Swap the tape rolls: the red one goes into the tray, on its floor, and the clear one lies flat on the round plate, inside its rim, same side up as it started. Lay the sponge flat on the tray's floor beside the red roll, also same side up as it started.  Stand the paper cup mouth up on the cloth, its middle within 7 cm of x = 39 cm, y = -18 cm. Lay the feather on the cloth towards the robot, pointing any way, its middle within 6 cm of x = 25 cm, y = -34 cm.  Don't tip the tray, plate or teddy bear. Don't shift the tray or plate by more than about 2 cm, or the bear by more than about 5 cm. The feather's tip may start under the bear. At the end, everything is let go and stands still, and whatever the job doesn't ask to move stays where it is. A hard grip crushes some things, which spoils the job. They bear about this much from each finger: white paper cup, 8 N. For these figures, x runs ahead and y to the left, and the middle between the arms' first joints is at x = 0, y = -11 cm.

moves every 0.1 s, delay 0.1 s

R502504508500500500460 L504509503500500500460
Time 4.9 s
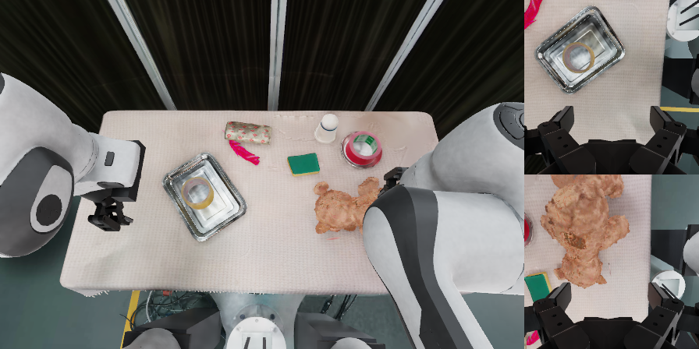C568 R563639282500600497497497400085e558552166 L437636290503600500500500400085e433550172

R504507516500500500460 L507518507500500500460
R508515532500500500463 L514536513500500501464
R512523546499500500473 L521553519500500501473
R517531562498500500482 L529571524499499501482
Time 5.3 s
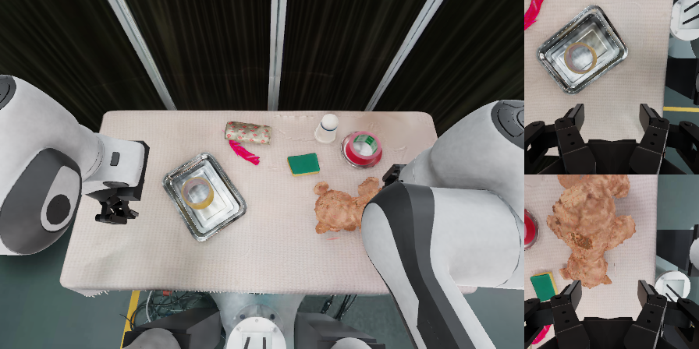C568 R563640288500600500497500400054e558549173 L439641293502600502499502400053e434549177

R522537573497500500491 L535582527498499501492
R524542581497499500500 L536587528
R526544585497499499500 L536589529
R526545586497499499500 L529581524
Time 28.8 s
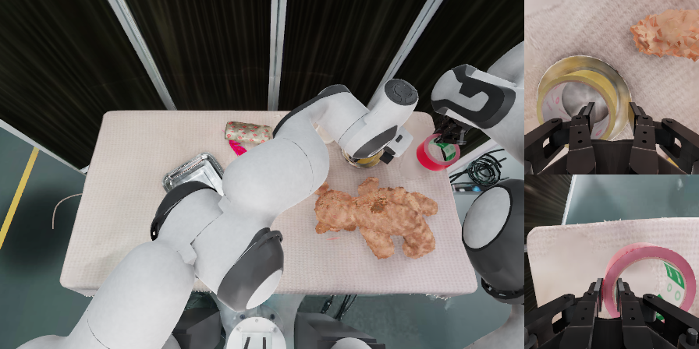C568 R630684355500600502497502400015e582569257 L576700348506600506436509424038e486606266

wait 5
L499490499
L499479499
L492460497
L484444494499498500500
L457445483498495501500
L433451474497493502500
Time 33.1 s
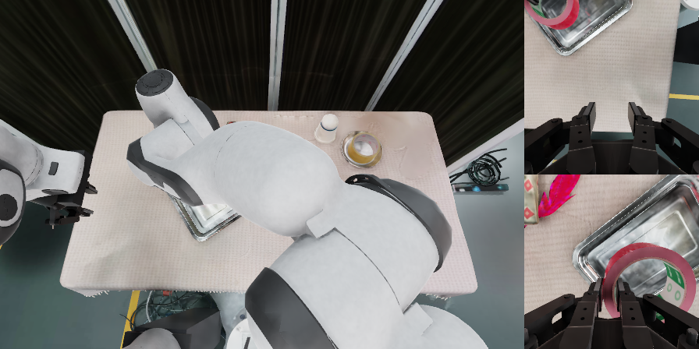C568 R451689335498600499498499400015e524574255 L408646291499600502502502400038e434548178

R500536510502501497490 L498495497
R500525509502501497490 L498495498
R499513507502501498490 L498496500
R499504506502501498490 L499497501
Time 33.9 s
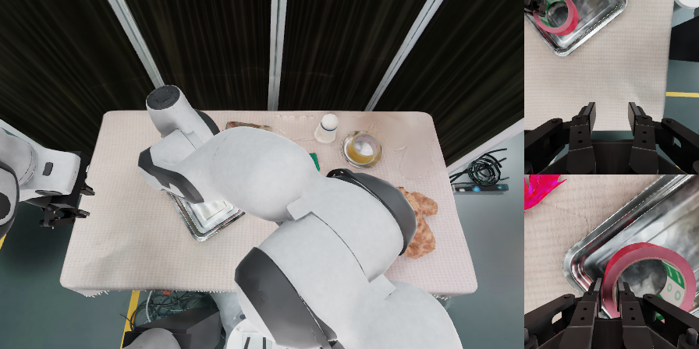C568 R450701337499600498498498400015e521581260 L408645290500600501499501400038e435548177

R501501503502501498490
hold
hold
hold
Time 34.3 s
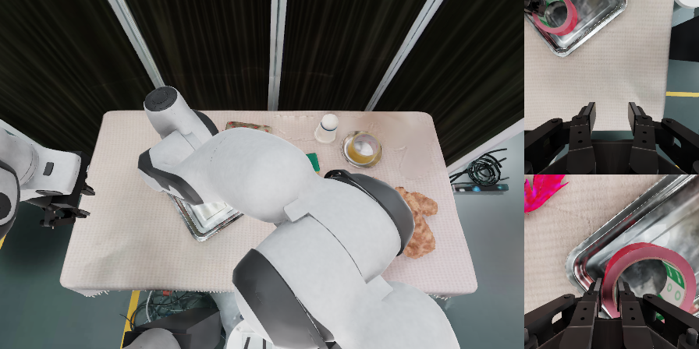C568 R450701337500600500497500400015e521581260 L408645290499600501499501400038e435548177

hold
hold
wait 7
R500500499500500500540
R500500499500500500540
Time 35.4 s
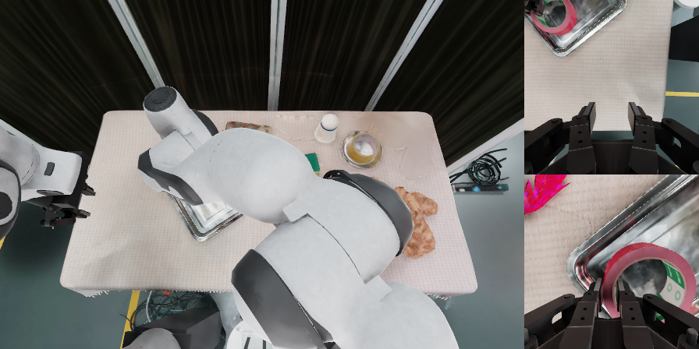C568 R450701337500600500497500400016e520582260 L408645290499600500499500400038e435548178

R500500499500500500540
R500500499500500500540
R500500499499500500540
R500500499499500500537
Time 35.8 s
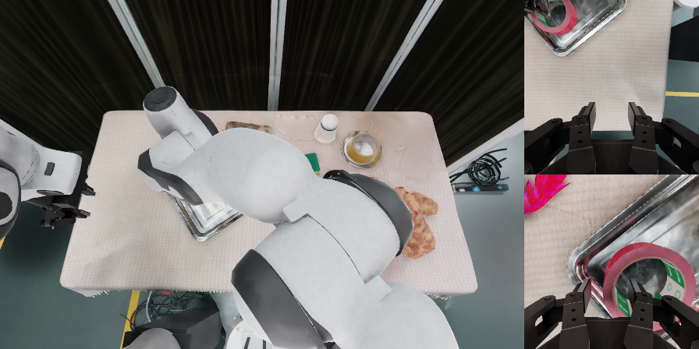C568 R450701337500600500497500400051e520582260 L408645290499600500499500400038e435548178

R500500499499500500528
R500500499499500500519
R500500499499500500510
hold
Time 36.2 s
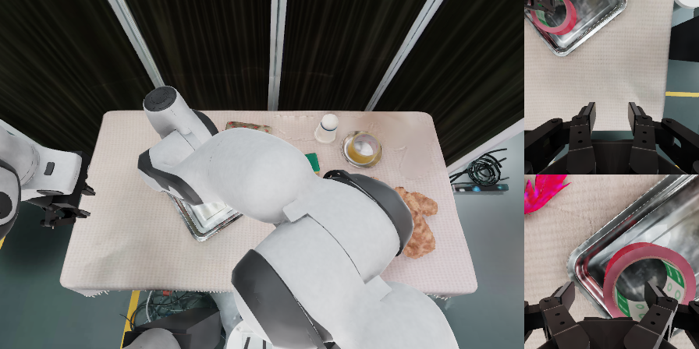C568 R450701337500600500497500400078e520582260 L408645290499600500499500400038e435548178

hold
hold
hold
hold
hold
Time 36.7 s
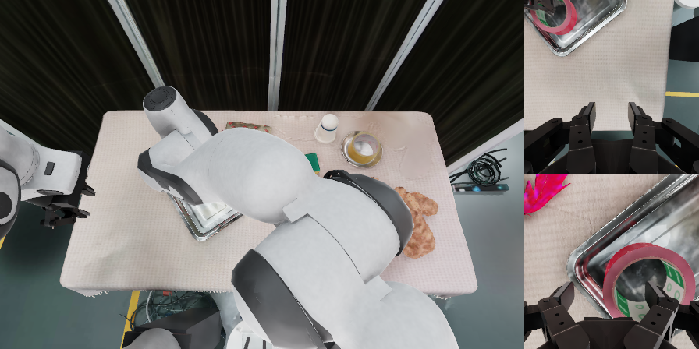C568 R451701337501600500497500400079e520582260 L408645290499600500499500400038e435548178

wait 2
R499492500
R500483500
R504467500
R510452499
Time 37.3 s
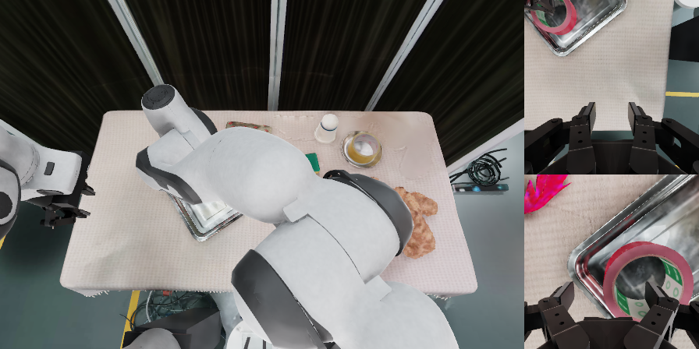C568 R450700338501600499496499400079e521581259 L408645290499600500499500400038e435548178

R535453499500497500500
R558459498500495500500
R579473495500494500500
R592485491500493500500
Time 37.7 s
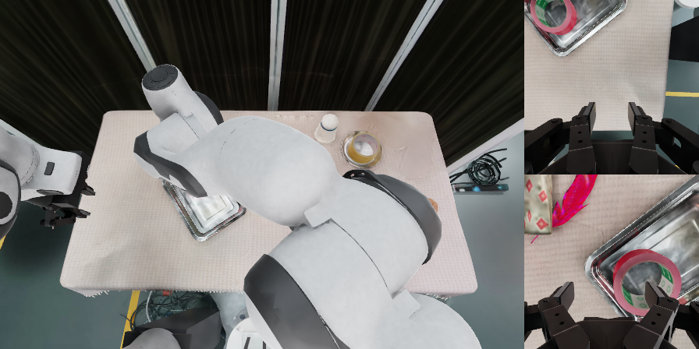C568 R457688341501600500498500400079e526575257 L408645290499600500499500400038e435548178

R595492488500493500500
R593494487501493501500
R590494486501493501500
R589492486502492501500
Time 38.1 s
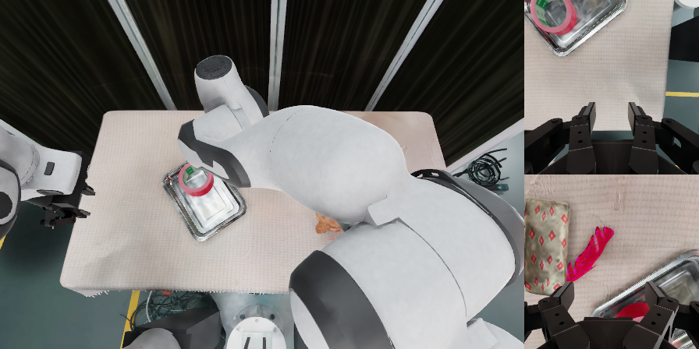C568 R484686343502600498503498400079e537566255 L408645290499600500499500400038e435548178

R589492487502492501500
R588491488502492501500
R586492488502493501500
R583494488502493501500
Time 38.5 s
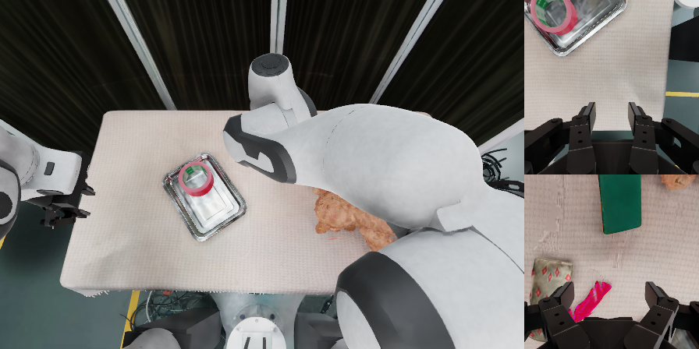C568 R509685343502600498510497401079e546560251 L408645290499600500499500400038e435548178

R571499488503494501500
R559504488503494501500
R537509488502496501500
R520512488502497501500
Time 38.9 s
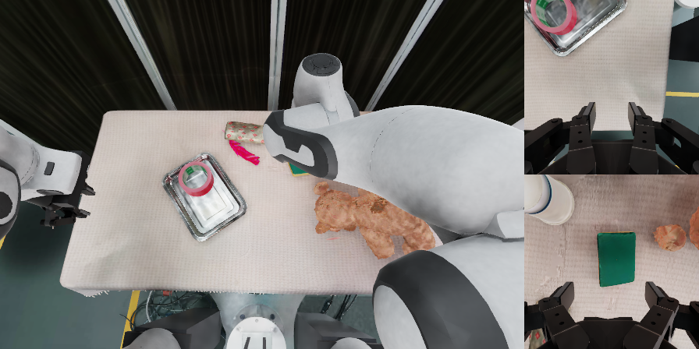C568 R532686343501600498515498401079e553558249 L408645290499600500499500400038e435548178

R507508490502498501500
R502505492502498501500
R502503493502498501500
R502502494
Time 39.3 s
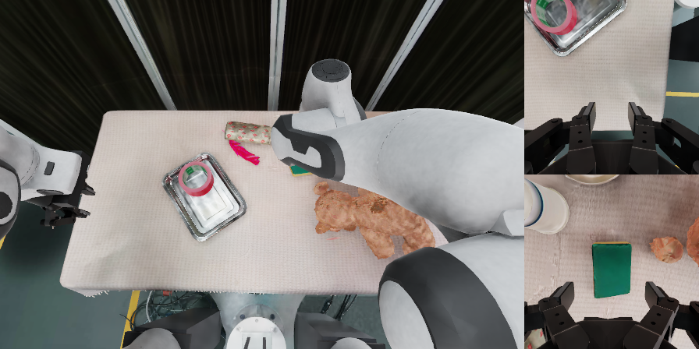C568 R534688342501600498515497401079e554558249 L408645290499600500499500400038e435548178

R502502494
R502502494
R502502494
R503500495
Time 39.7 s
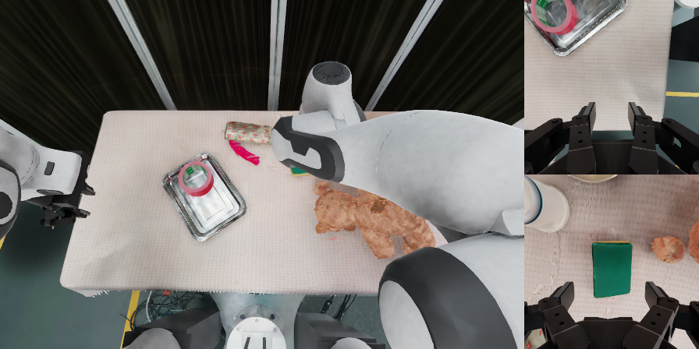C568 R533689342500600499517498401079e554558249 L408645290499600500499500400038e435548178

R503497496
R502495498
R500495499
R499497500
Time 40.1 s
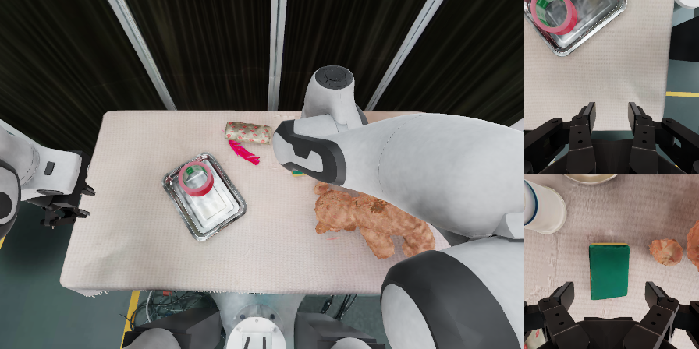C568 R534688341500600500517500401079e554557248 L408645290499600500499500400038e435548178

hold
hold
R500502500
R500502500
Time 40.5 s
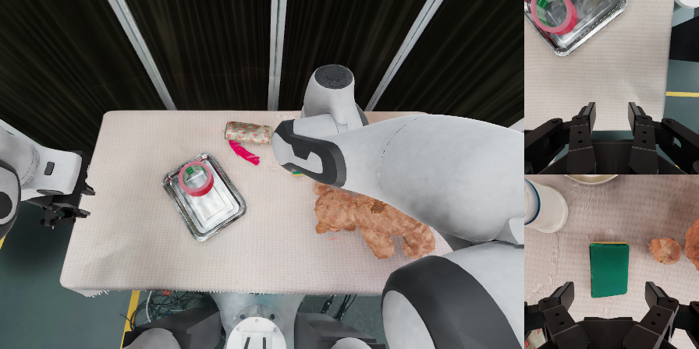C568 R534688341500600500517500401079e554557247 L408645290499600500499500400038e435548178

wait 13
R499508502
R499516503
R499526504
R499531505
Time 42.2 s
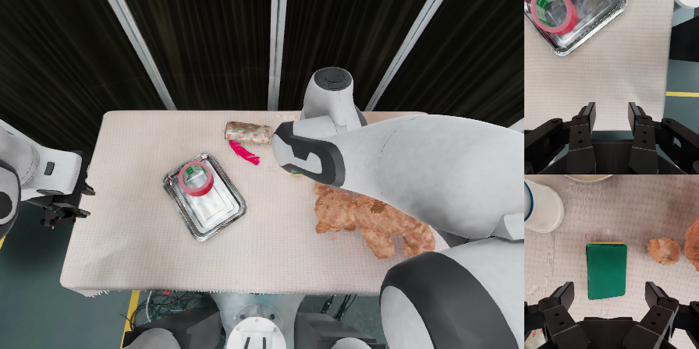C568 R534691340500600498517498402079e553558249 L408645290499600500499500400038e435548178

R500527507
R500525507
R500520507
R500517507503501499500
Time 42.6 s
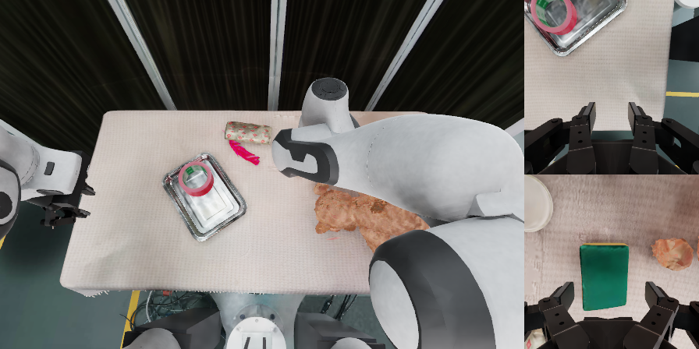C568 R534699339500600497517497401079e553561253 L408645290499600500499500400038e435548178

R501514507503501499500
R501512507
R501511507
R501510507
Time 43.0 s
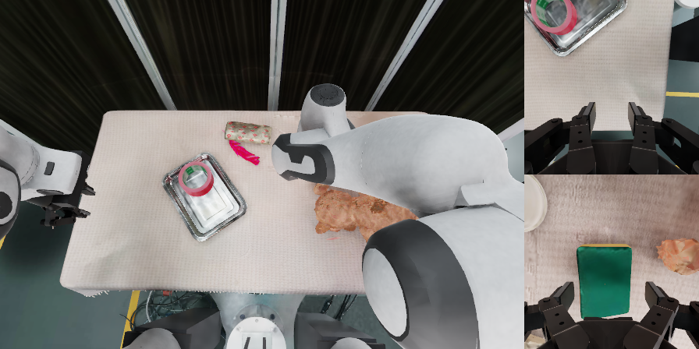C568 R534702340500600498516498401079e553563255 L408645290499600500499500400038e435548178

R501510506
R501509506
R501506506
R501504506
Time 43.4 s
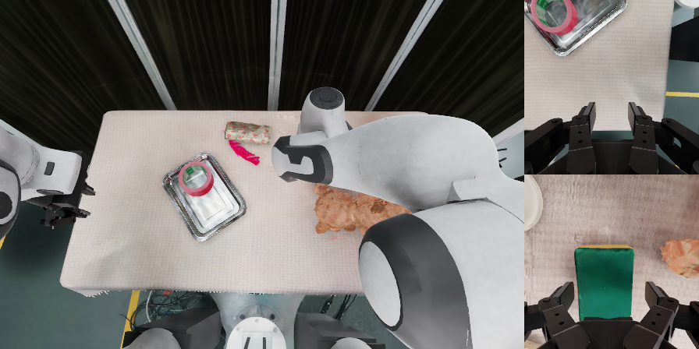C568 R534705340500600498516498401079e552564257 L408645290499600500499500400038e435548178

R501502506
R501501506
R501501506
R502501506
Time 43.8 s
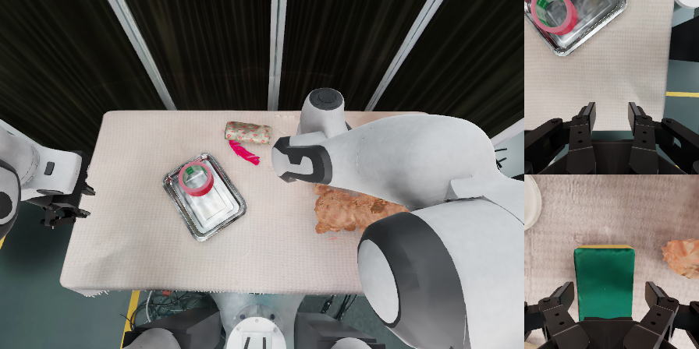C568 R534706340500600498516498401079e552564257 L408645290499600500499500400038e435548178

R501501505
R501501503
hold
hold
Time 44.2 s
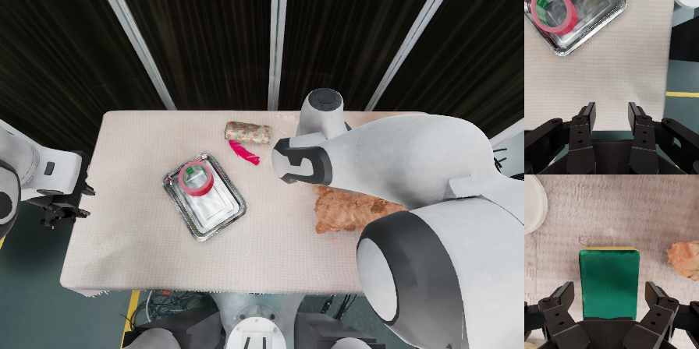C568 R534706341501600500516500401079e552565257 L408645290499600500499500400038e435548178

hold
hold
R500499500500500500460
R500499500500500500460
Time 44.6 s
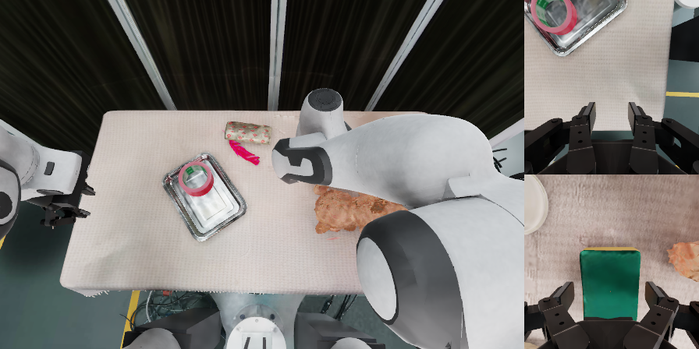C568 R534706341501600500516500401076e552565257 L408645290499600500499500400038e435548178

R500500500500500500460
R500500499500500500460
R500500499500500500460
R500500499500500500460
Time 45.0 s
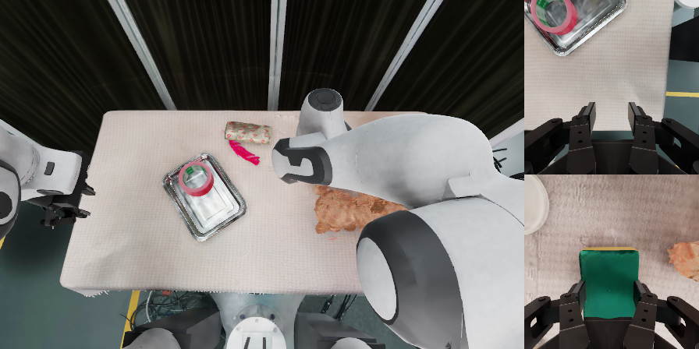C568 R534706341501600500516500401050e552565257 L408645290499600500499500400038e435548178

R500500499500500500460
R500500499500500500460
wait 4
R500489499
R500479499
R493461495500498500490
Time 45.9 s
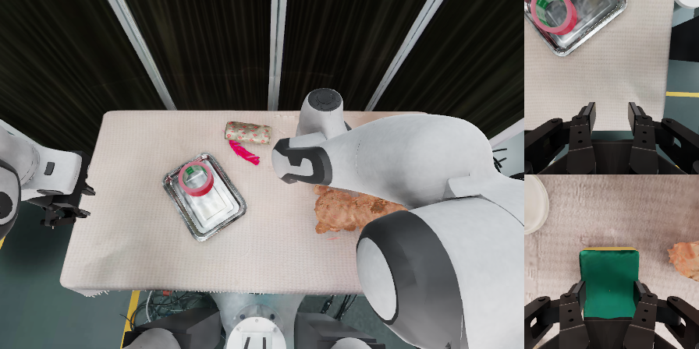C568 R534705342501600500516500401050e552564256 L408645290499600500499500400038e435548178

R485445490499497500490
R462449474498493500490
R442458460498489500490
R427473447498486500490
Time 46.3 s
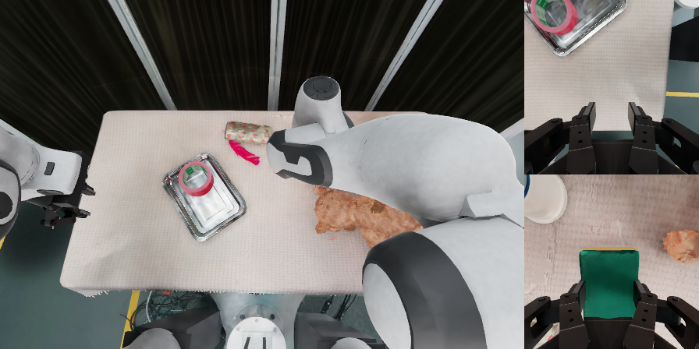C568 R528695341501600501520501402050e551560251 L408645290499600500499500400038e435548178

R422485441498485500490
R424490440498484499490
R427491443498485499490
R429490447499485499490
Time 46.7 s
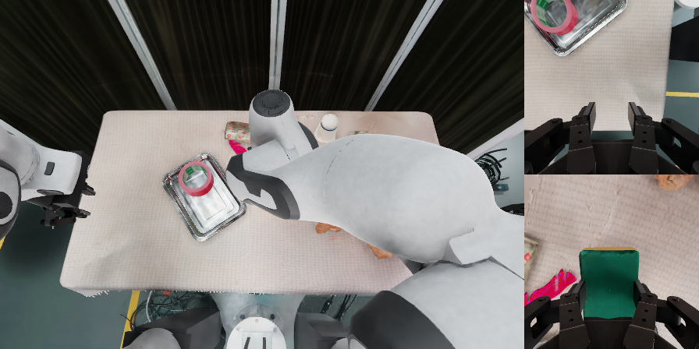C568 R499691325500600500537500407050e544556244 L408645290499600500499500400038e435548178

R430490449499485499490
R432492451499485499490
R434494452499485499490
R448509461499488498490
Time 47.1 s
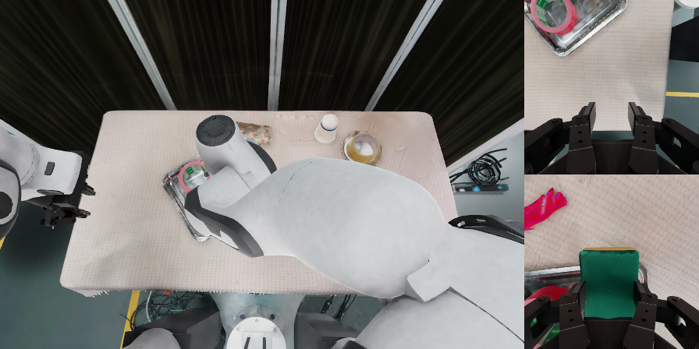C568 R476690310499600501551501414050e538556241 L408645290499600500499500400038e435548178

R460524472499491498490
R478536486499495498490
R489544497499497500490
R496540504
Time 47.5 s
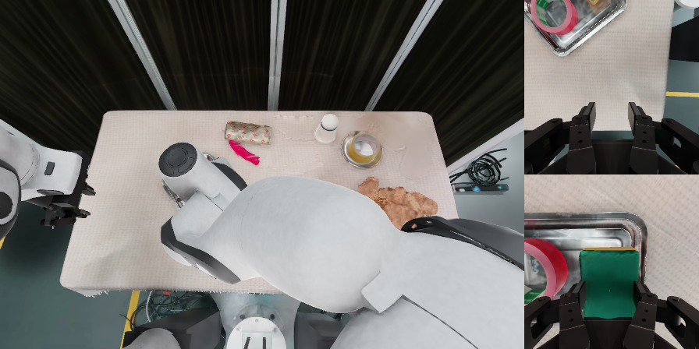C568 R466696301501600501558500419050e533558242 L408645290499600500499500400038e435548178

R499533507
R498519507
R496508506
R495501505
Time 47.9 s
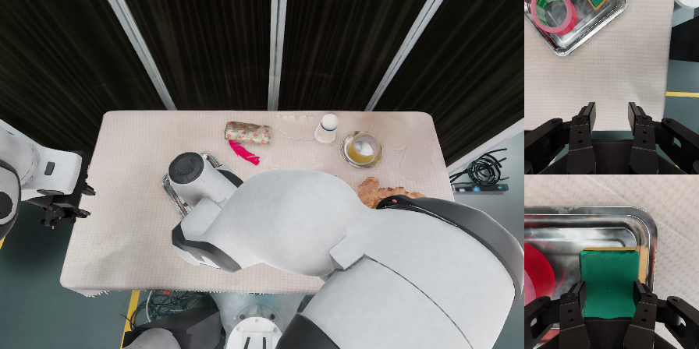C568 R467705302501600500558499419050e531562247 L408645290499600500499500400038e435548178

R496498504
R498499503
hold
hold
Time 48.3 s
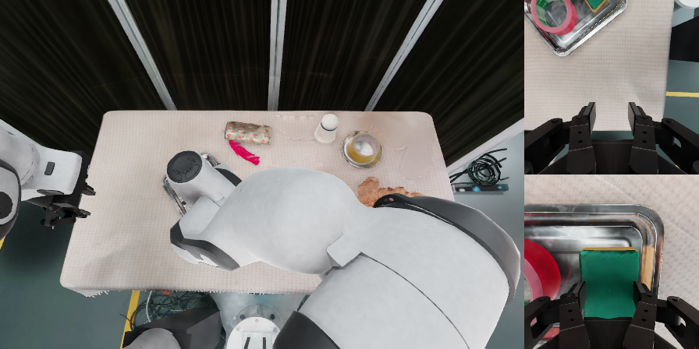C568 R466704303500600501558501419050e530563247 L408645290499600500499500400038e435548178

hold
hold
hold
hold
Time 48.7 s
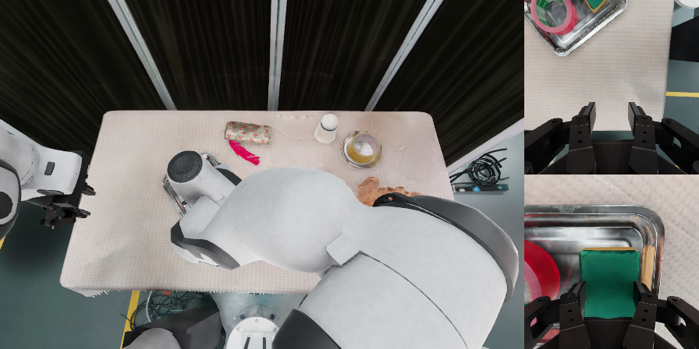C568 R466705303500600500558500419050e530563247 L408645290499600500499500400038e435548178

hold
R500499499499500499523
R500499499499500499523
R500499499499500499523
R500499499500500500516
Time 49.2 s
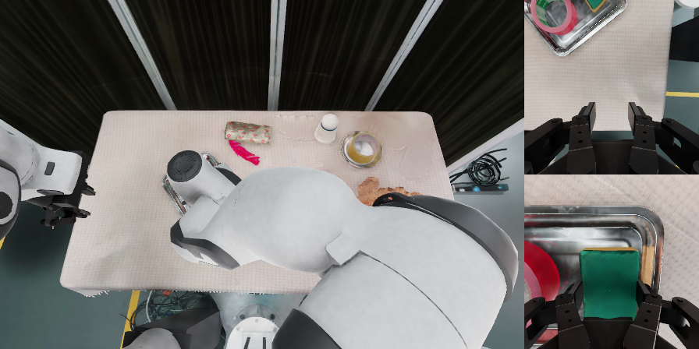C568 R466705303501600500558500419061e530563247 L408645290499600500499500400038e435548178

R500500499500500500507
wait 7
R500491499
R500481499
R502465503500496500500
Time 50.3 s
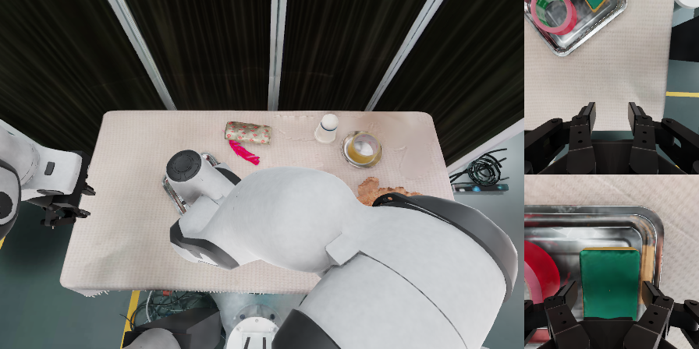C568 R466705303501600500558500419072e531563247 L408645290499600500499500400038e435548178

R505450507500492500500
R512451515499482501500
R518459522499473501500
R523474526498467501500
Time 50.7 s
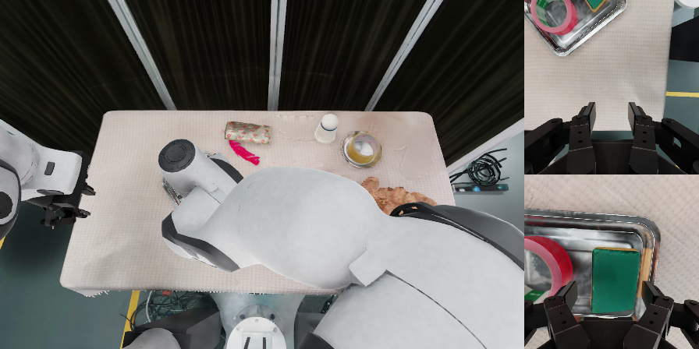C568 R467693306502600501569500427072e534559244 L408645290499600500499500400038e435548178

R524487527498464501500
R523494527498463501500
R521497527498462501500
R519498528498462501500
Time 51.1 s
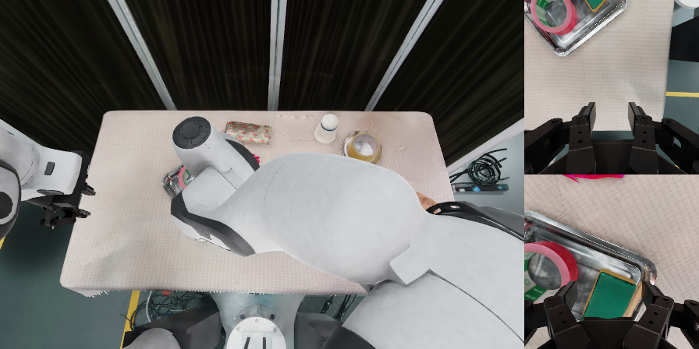C568 R475689315502600501589499455072e539558245 L408645290499600500499500400038e435548178

R518499530498461501500
R518500531498461501500
R518501532498461501500
R517501532498461501500
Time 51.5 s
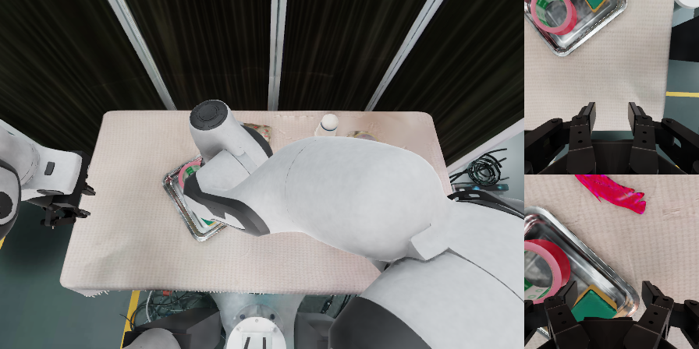C568 R481689323502600501600499491072e542559248 L408645290499600500499500400038e435548178

R517501533499461501500
R517500533499461501500
R517500533499461501500
R517500532498461501500
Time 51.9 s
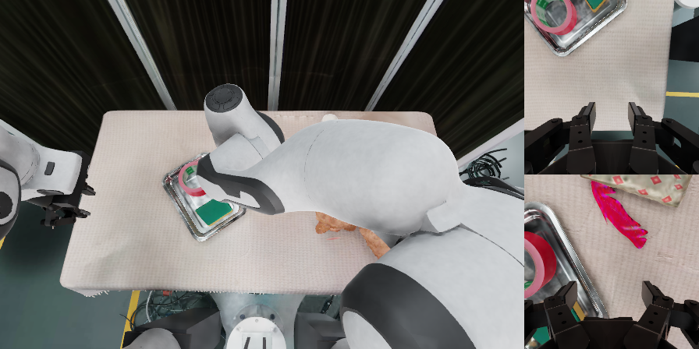C568 R487689332502600501596498528072e546562253 L408645290499600500499500400038e435548178

R517501532498461501500
R516504532498462501500
R516506532499462501500
R513512528499467501500
